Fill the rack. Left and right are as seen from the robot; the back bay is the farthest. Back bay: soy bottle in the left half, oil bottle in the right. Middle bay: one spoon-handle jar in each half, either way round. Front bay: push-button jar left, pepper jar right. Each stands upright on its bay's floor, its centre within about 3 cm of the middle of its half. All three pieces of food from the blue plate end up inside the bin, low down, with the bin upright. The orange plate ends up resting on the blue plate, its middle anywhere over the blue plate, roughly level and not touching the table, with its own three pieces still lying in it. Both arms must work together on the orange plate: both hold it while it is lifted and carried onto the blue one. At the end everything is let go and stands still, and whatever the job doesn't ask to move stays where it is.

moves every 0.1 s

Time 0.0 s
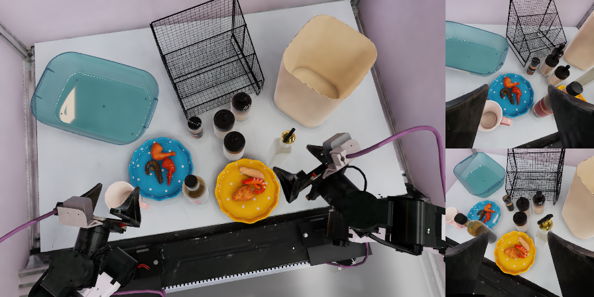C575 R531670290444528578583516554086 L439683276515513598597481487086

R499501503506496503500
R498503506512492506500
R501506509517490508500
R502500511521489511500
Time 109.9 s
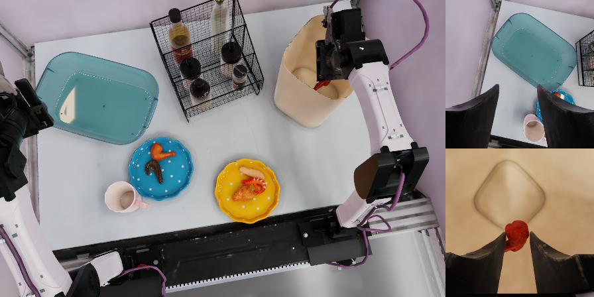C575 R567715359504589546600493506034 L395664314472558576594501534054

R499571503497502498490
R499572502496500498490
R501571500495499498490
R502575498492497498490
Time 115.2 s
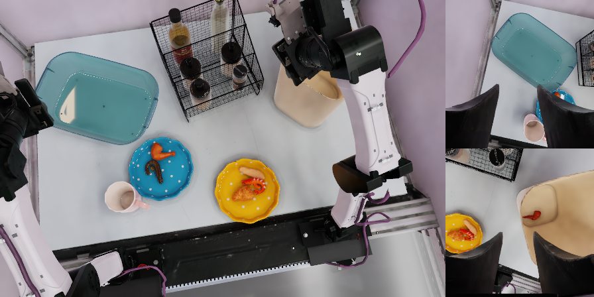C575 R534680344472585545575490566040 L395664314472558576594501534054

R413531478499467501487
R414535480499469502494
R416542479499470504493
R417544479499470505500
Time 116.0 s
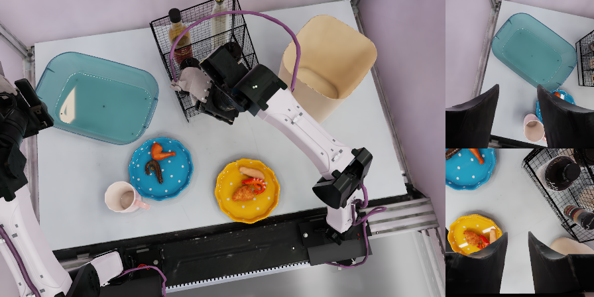C575 R489707325454588515524496597029 L395664314472558576594501534054

R420562474498471506500
R421558473499472508500
R424551474500473509500
R427546474500475509500
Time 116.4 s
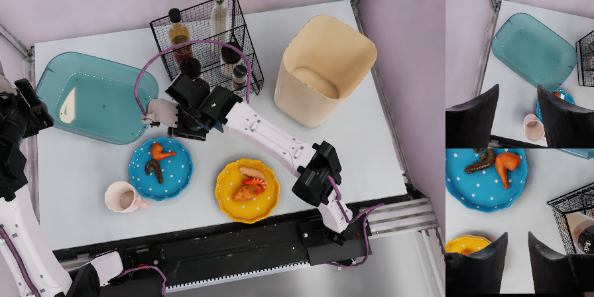C575 R469725317450586501498498600029 L395664314472558576594501534054

R439542478500479508500
R448534481499483507500
R467522488499490504500
R482514494498495502500
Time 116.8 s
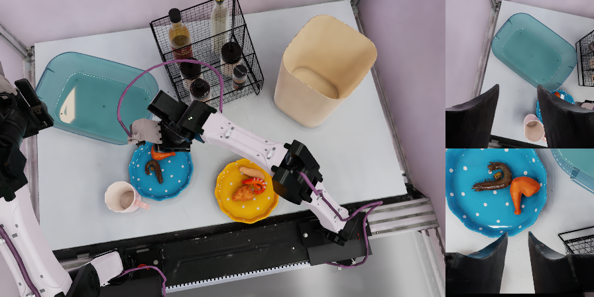C575 R459736312449586492484500599029 L395664314472558576594501534054

R490508496
R492505497
R492505496
R492505497
R492505496
R492505497
R492505497
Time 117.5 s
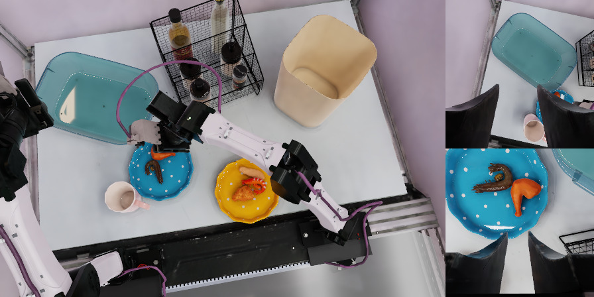C575 R458737311449586491484501599029 L395664314472558576594501534054

R493504498
R495501498
R496498498
R497496499
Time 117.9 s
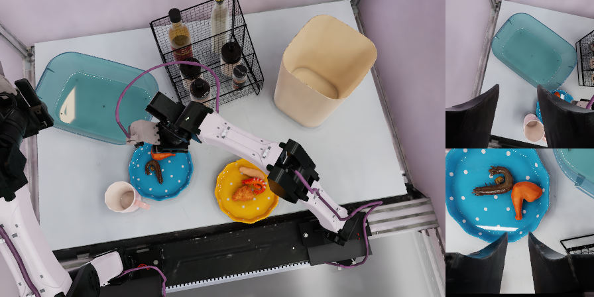C575 R457738311449585490483501598029 L395664314472558576594501534054

R498497499
hold
hold
R502501500
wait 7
R495514499
R489528497500500500500
